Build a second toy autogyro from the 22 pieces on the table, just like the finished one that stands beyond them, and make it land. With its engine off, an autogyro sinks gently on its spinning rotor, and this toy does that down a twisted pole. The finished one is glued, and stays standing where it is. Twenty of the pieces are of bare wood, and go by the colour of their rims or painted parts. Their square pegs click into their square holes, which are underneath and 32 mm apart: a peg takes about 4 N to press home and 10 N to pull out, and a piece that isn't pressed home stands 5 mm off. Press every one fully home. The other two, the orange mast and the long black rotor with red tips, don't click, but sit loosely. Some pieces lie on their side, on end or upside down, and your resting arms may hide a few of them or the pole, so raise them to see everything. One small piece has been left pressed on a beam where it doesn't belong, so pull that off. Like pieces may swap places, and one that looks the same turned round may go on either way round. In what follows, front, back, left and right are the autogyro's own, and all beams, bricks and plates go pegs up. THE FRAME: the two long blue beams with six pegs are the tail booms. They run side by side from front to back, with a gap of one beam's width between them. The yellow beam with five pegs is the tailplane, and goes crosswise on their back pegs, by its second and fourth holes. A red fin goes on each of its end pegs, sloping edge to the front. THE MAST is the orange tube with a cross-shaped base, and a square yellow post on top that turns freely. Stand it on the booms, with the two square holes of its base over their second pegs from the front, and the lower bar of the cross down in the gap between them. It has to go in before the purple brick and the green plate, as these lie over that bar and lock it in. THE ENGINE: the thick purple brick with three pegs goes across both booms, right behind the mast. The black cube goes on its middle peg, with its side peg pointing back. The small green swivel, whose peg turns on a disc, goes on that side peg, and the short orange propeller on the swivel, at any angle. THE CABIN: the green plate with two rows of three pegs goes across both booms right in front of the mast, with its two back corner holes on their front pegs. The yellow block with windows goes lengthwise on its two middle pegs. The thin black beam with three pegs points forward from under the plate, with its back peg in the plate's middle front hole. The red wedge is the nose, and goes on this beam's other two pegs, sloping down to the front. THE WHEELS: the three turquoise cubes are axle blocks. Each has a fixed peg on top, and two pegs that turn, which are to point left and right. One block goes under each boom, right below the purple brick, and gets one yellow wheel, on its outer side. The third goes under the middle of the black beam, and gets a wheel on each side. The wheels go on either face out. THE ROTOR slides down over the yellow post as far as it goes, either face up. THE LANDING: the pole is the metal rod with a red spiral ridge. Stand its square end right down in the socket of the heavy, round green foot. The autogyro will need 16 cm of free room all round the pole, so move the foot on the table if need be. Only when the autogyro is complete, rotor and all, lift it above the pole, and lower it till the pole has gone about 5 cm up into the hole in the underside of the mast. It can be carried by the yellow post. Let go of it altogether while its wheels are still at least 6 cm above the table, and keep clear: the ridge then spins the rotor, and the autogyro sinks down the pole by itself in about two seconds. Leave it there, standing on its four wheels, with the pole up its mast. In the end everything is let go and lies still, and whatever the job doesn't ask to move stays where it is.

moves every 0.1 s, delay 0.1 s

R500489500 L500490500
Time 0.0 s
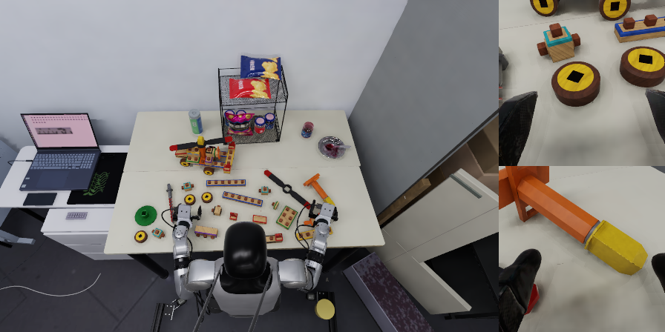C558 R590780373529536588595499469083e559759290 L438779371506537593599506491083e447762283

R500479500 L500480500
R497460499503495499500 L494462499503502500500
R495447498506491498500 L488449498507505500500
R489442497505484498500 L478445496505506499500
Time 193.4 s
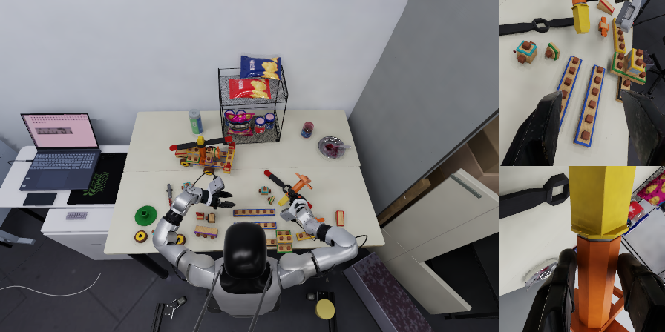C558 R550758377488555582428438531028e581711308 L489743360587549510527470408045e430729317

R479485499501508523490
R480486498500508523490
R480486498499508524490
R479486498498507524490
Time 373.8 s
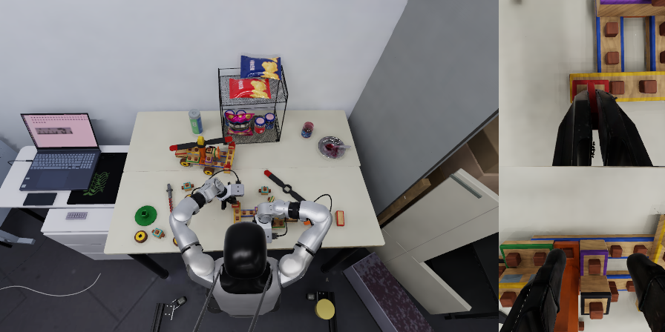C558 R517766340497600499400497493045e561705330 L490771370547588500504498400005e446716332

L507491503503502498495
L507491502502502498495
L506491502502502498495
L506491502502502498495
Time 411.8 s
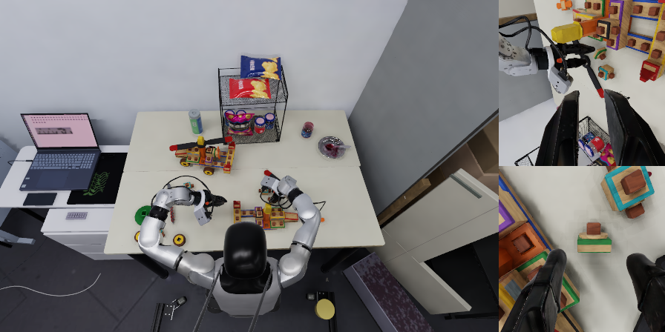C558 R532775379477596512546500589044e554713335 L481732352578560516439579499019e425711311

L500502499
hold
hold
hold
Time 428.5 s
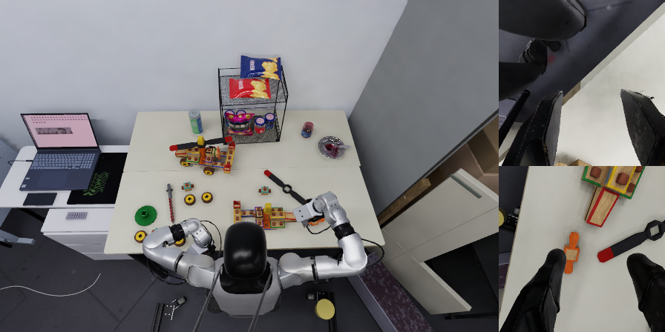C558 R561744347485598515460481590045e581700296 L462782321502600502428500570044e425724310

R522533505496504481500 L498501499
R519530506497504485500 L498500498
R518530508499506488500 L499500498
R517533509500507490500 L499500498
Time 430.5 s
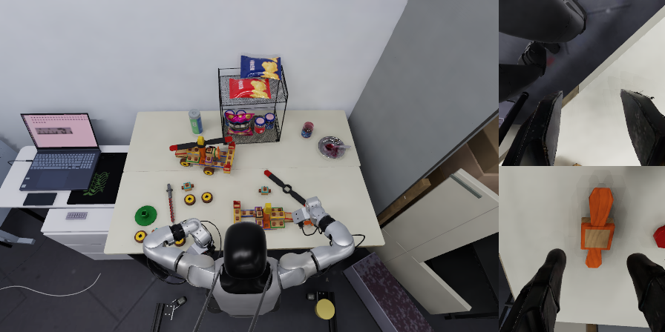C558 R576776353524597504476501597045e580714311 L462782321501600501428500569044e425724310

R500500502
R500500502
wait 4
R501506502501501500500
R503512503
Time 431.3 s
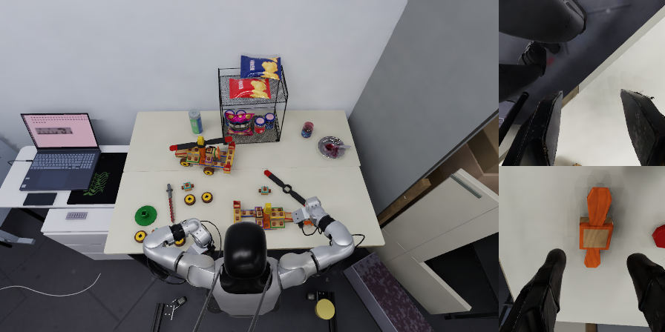C558 R576776354524597505476501597045e579714311 L462782321501600501428500569044e425724310

R505519502500502499500
R506521501
R505520501
R505517500
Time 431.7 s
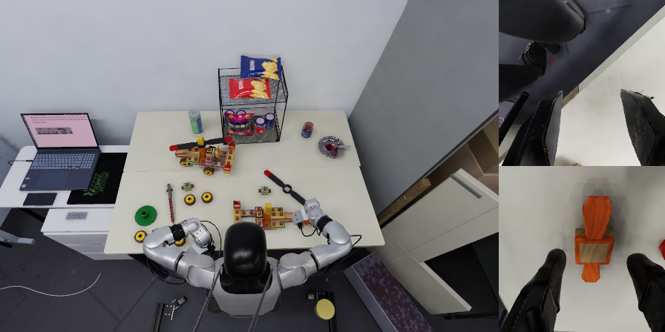C558 R577782355524597505478500597045e579717313 L462782321501600501428500569044e425724310

R504512500
R503508500
R502504500
R501503499
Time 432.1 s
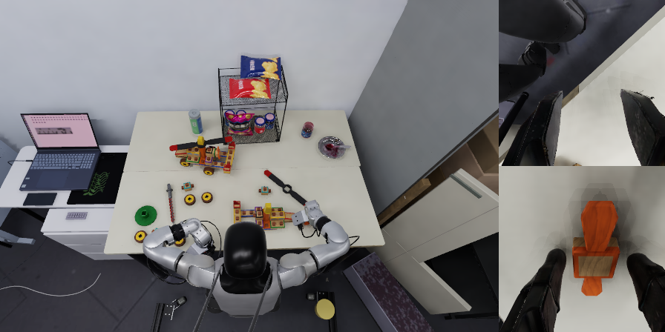C558 R578786355525597505478500598045e578719314 L462782321501600501428500569044e425724310

R500502498
R500501498
R500501499500500500460
R500501499500500500460
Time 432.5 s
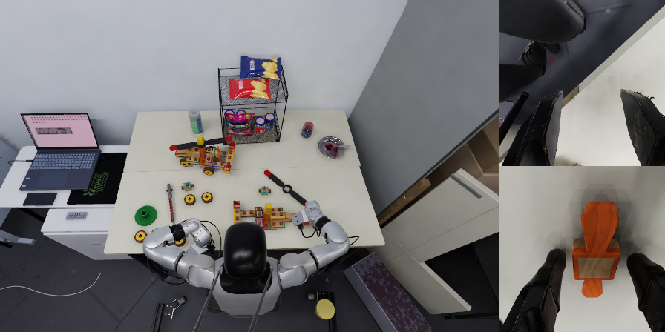C558 R578787355525597505478500598038e578720314 L462782321501600501428500569044e425724310

R500501499500500500469
R500501499500500500470
R500500499500500500470
hold
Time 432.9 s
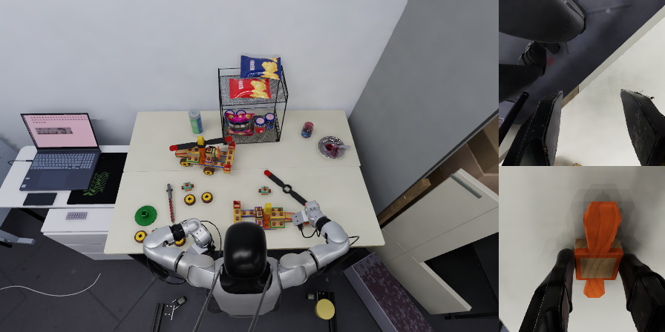C558 R578787355525597506478500598031e578719314 L462782321501600501428500569044e425724310

R500490498
R500480498
R490469489494494503490
R480464480488489505490
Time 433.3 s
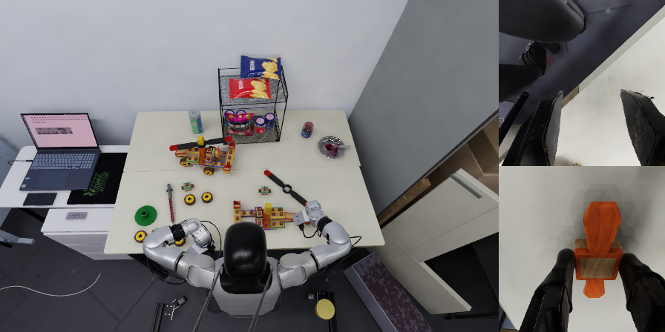C558 R578783354526597505477501597031e579717312 L462782321501600501428500569044e425724310

R474466476486483505490
R473470476487481505490
R476475479490479504490
R477477481492478504490
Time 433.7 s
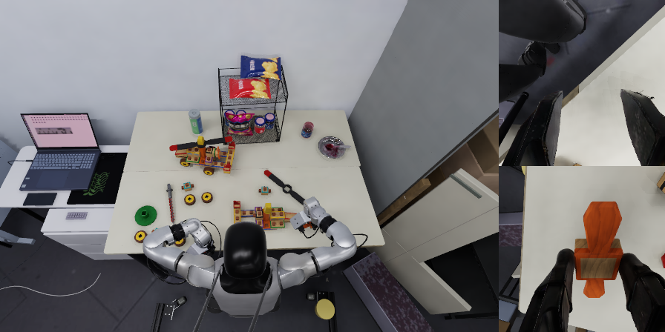C558 R572772346521598494460514591031e580710309 L462782321501600501428500569044e425724310

R477480483495477504490
R477481485497477505490
R477483486499476505490
R477484487500476505490
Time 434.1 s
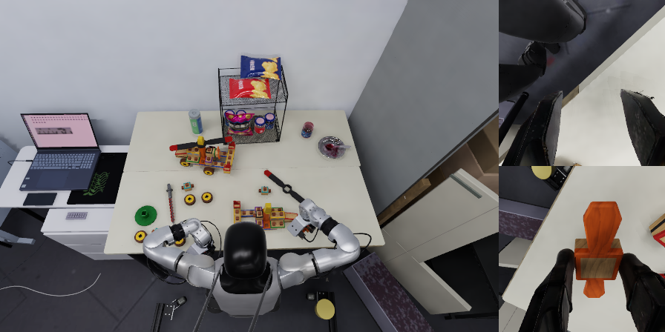C558 R565765340519598494437517576031e581707306 L462782321501600501428500569044e425724310

R478486488501476504490
R479487489501476504490
R480488490501476503490
R480489491501476503490
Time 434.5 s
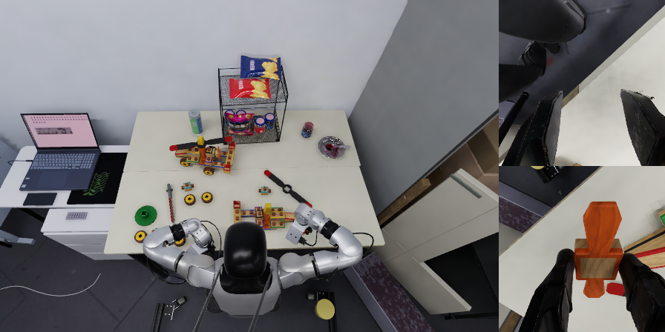C558 R558760336516599499418513555031e581704303 L462782321501600501428500569044e425724310

R480490491501476503490
R481491491501477502490
R481493492501477502490
R482494492501477502490
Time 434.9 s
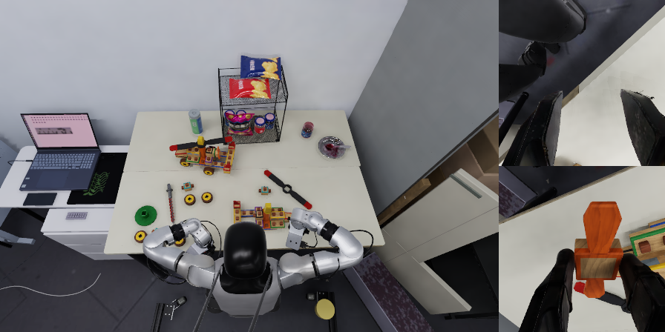C558 R552757333513599505405510530031e581703302 L462782321501600501428500569044e425724310

R482495493501476501490
R482495494502476501490
R481496495502476501490e496495509
R482496495502477501490e495494509
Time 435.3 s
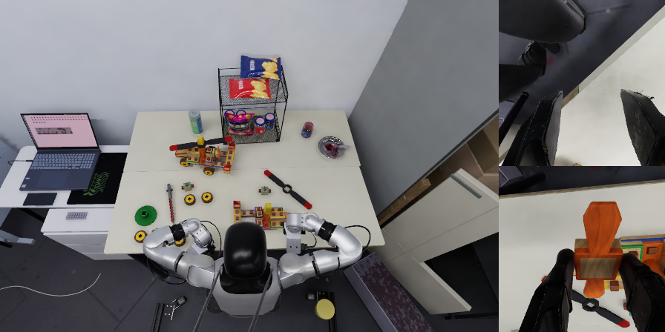C558 R545755331509599510400509502031e580703304 L462782321501600501428500569044e425724310

R483500493500477500490
R484503490498477500490
R482501494500477501490
R482500496502477501490
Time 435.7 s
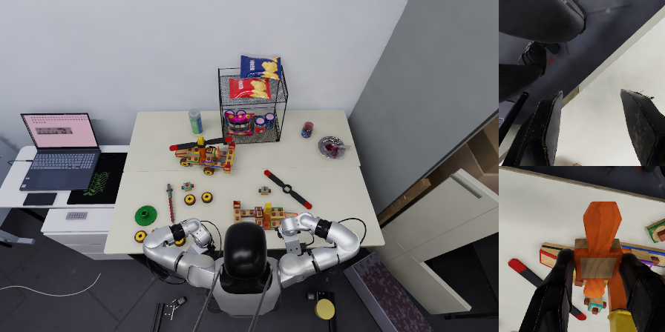C558 R539754330505599514404508474031e579702308 L462782321501600501428500569044e425724310

R480501497502477502490
R479501498502477502490
R476503499502477504490
R473505500501478506490
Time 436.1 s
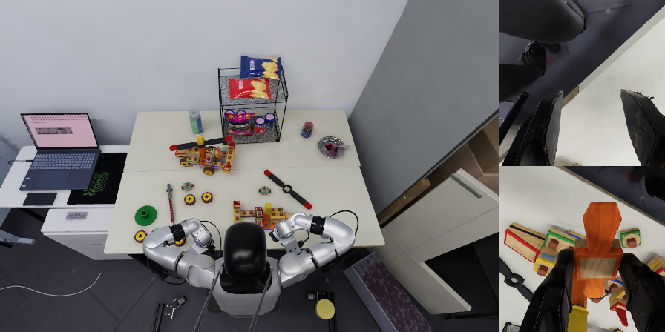C558 R532755328498599516415507448031e576703314 L462782321501600501428500569044e425724310

R469511504500480507490
R466516507499482508490
R473513507500488507490
R477516511501493505490
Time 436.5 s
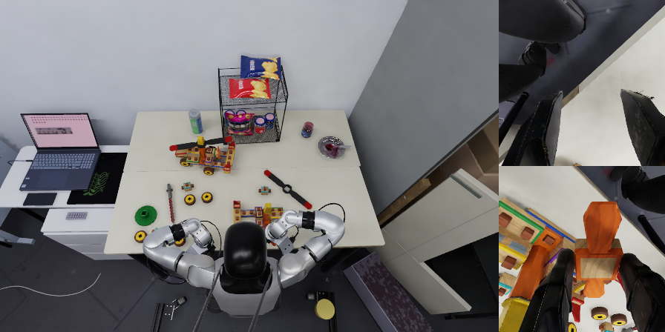C558 R521759329485598513430499428031e570708323 L462782321501600501428500569044e425724310

R476521514501496503490
R474525516501497503490
R483518514
R489516513
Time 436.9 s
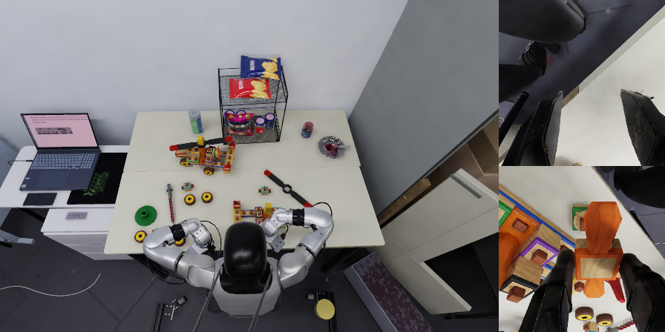C558 R512767332480597512435496424031e564715329 L462782321501600501428500569044e425724310

R491515511502502499490
R491515510502502499490
R493512509502502499490
R495510508
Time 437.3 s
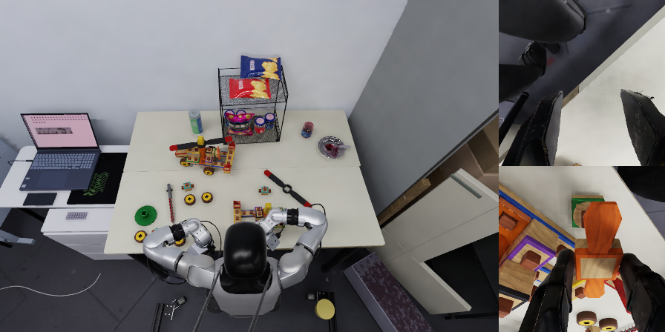C558 R509772336480597514434498425031e561719331 L462782321501600501428500569044e425724310

R495508506502502500490
R495507505
R495506504
R495506504
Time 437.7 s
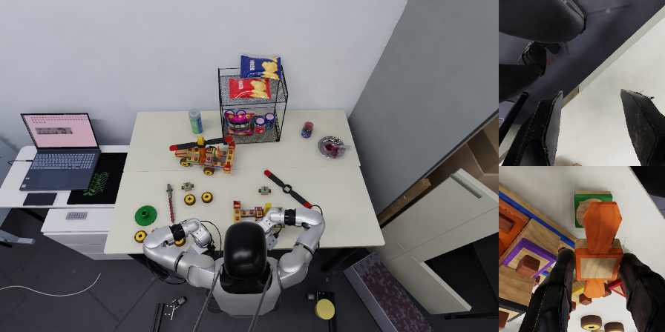C558 R508776338481597516433499426031e559722332 L462782321501600501428500569044e425724310

R495506504501501500490
R496503503
R497500502
R498499500
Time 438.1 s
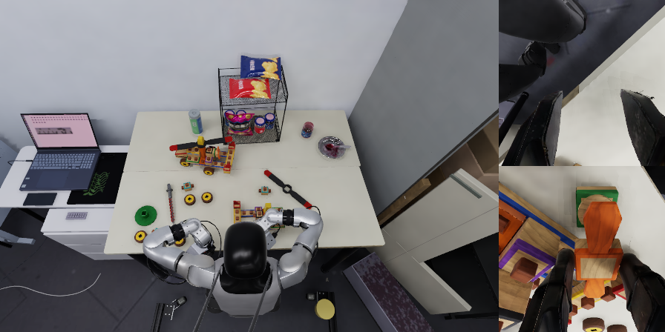C558 R507778339482597517432500427031e558723332 L462782321501600501428500569044e425724310

R498499500
R498499500
R498499499
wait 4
R504500496499501499490
R508501493499503499490
R510501491499504499490
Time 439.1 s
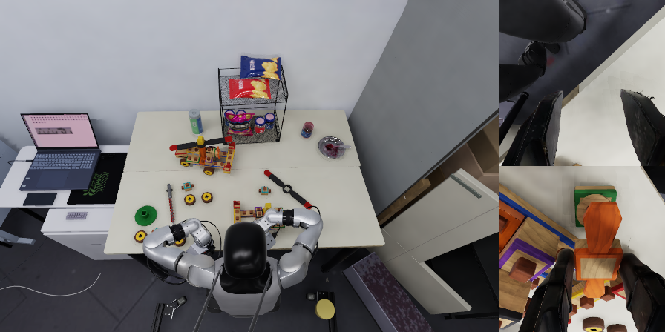C558 R507778338482597517432500427031e558723332 L462782321501600501428500569044e425724310

R509502491499503499490
R506501494
R506502494499502499490
R507502494499503499490
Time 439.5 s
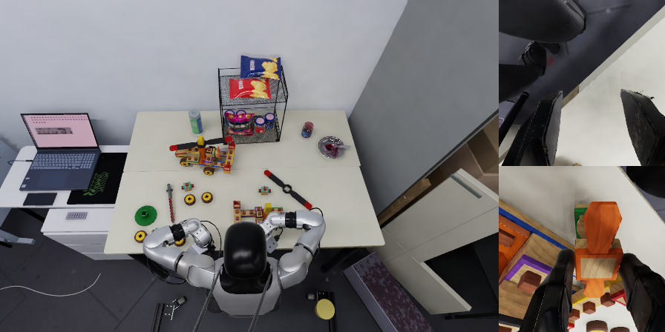C558 R509778336483597518430501429031e561724330 L462782321501600501428500569044e425724310

R506502494
R504503496
R503504497
R503505498
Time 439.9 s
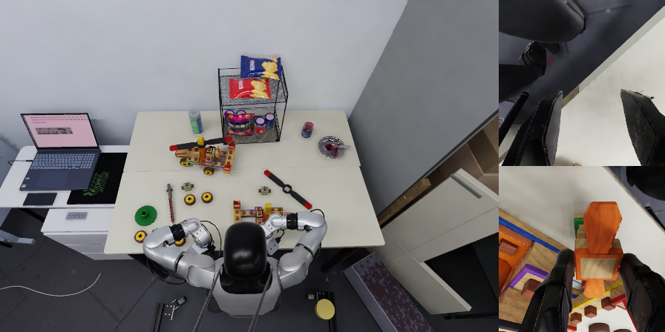C558 R511778335484597517428500430031e562724330 L462782321501600501428500569044e425724310

R503504500
R503503500
R503502500
R502502499
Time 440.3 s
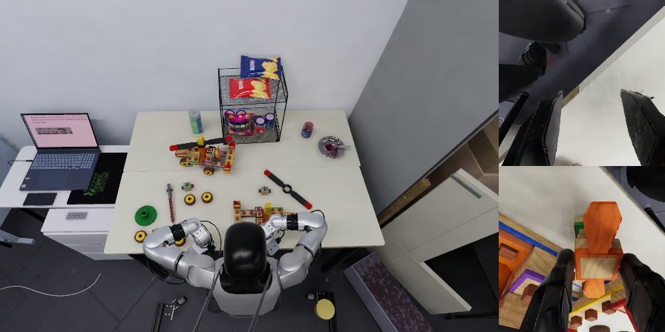C558 R511779334484597517428501431031e562725329 L462782321501600501428500569044e425724310

R502502499
R502502499
hold
hold
hold
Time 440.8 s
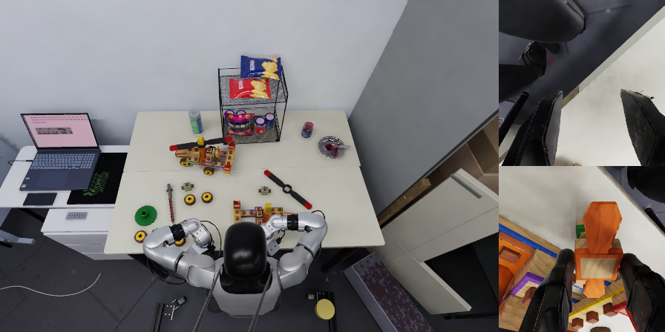C558 R512779334485597517428501431031e562725329 L462782321501600501428500569044e425724310

hold
R500501500
R501501500
R501502500
R500502500
R499503499
R498502499
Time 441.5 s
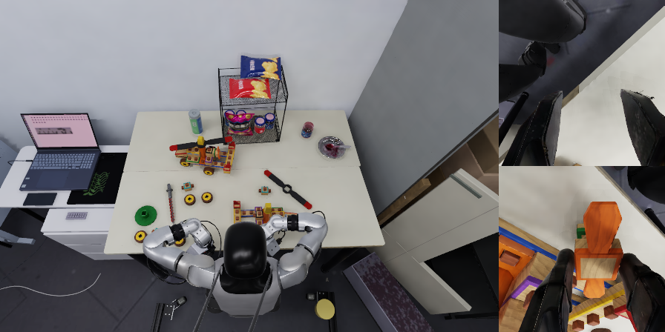C558 R512780334485597517428501431031e562725329 L462782321501600501428500569044e425724310

R498501500
R499501501
R500501501
R501501502
R501501502
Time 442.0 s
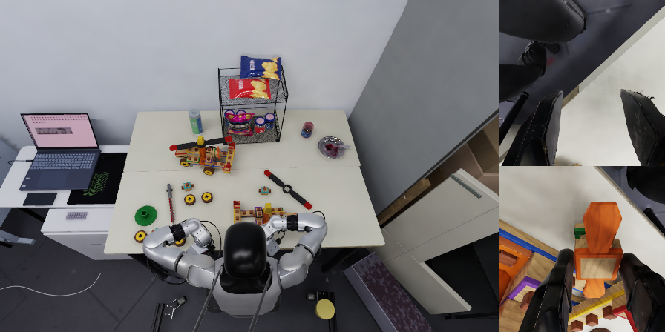C558 R511780334484597517428500431031e562725329 L462782321501600501428500569044e425724310

R502501501
R503502500
R502502499
R501502498
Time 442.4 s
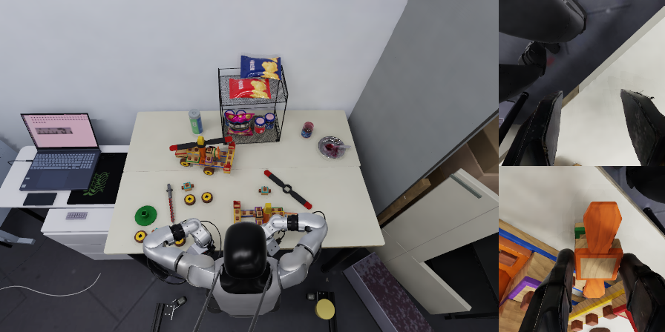C558 R511780334483597517428500431031e562725329 L462782321501600501428500569044e425724310

R501502498
R500502498
R499502499
R500503500
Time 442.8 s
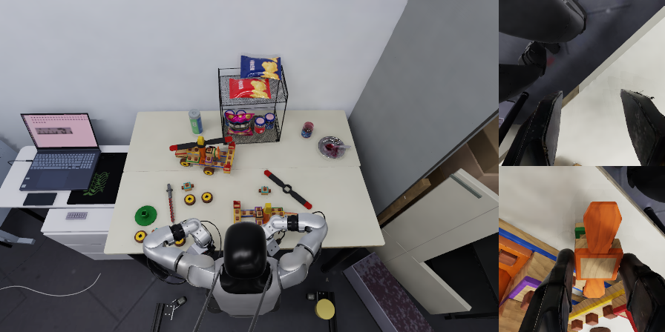C558 R511780334484597518428501431031e562725329 L462782321501600501428500569044e425724310

R500504501
R501504501
R501504500
R502504499
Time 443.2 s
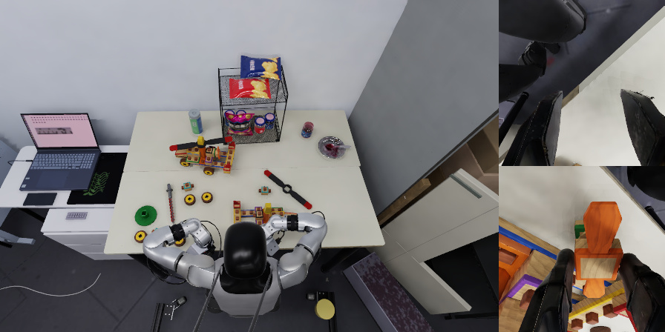C558 R511780335484597518428500431031e562726329 L462782321501600501428500569044e425724310

R500501498
hold
hold
R500503499
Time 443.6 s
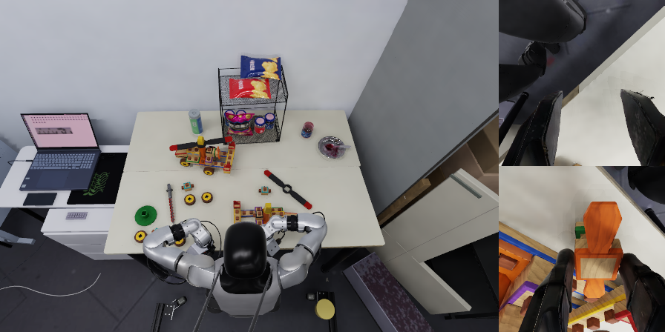C558 R512781334484597517428501431031e562726329 L462782321501600501428500569044e425724310

R500506499499500500490
R501507499
R501508499499501499490
R502509498
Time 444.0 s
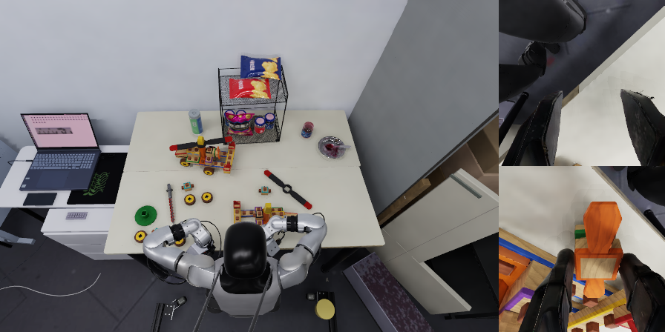C558 R512783334485597517428500431031e562727329 L462782321501600501428500569044e425724310

R502506499
R502506498
R501506498
R501505499
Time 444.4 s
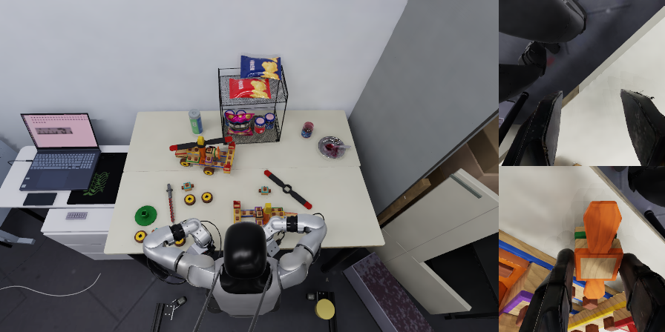C558 R512783334485597517428501430031e562727329 L462782321501600501428500569044e425724310

R501505498
R501505498
R501505499
R501506498
R501505498
R501505498
R501505499
R501505499
R501505498
R500502500
R499499501500501500490
R499498501
R498497502
R498498501500500501516
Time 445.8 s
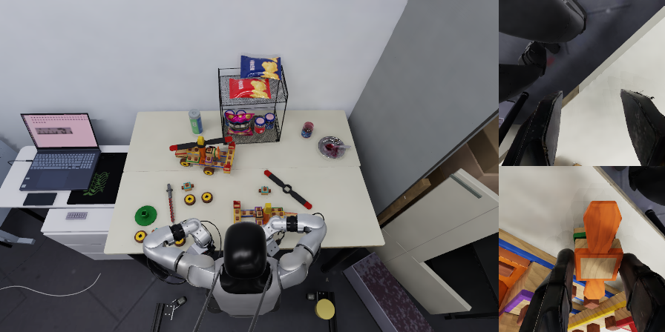C558 R512783334485597517428501431030e562727329 L462782321501600501428500569044e425724310

R499498501500500501516
R499499501500500501513
hold
hold
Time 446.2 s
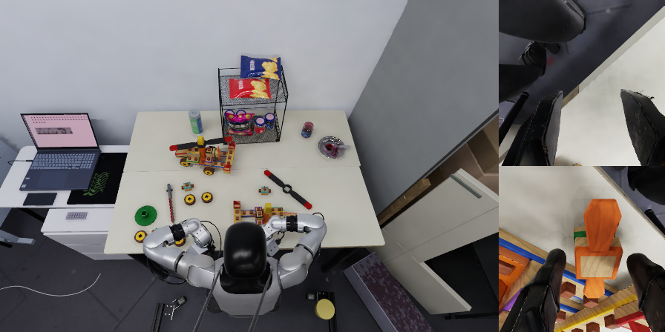C558 R511783334485597517428500431045e562727329 L462782321501600501428500569044e425724310

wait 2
R501489500
R503479498
R513468490496504501500
R522464482492509503500
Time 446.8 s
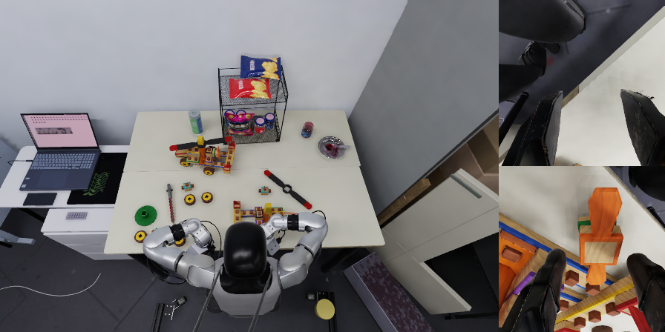C558 R512778335484597518427501432045e564723328 L462782321501600501428500569044e425724310

R527466479488513505500
R525470478486514506500
R522475481485515507500
R520478483485515507500
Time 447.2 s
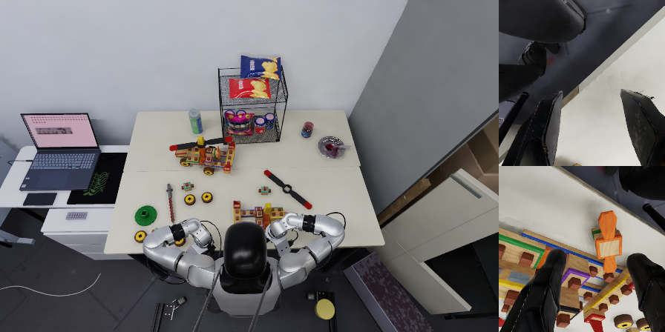C558 R523767330483598509416490446045e574713319 L462782321501600501428500569044e425724310

R517482486485515507500
R516484490485516507500
R515486493485516507500
R515487495485517507500
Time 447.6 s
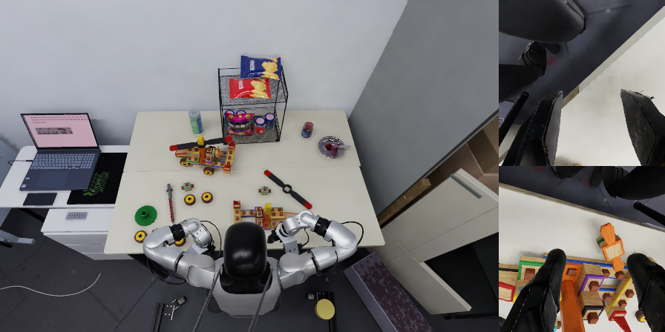C558 R531760326477597498409477466045e579707309 L462782321501600501428500569044e425724310

R513489496484517507500
R512491497484518507500
R511492499484518507500
R512493500485519507500
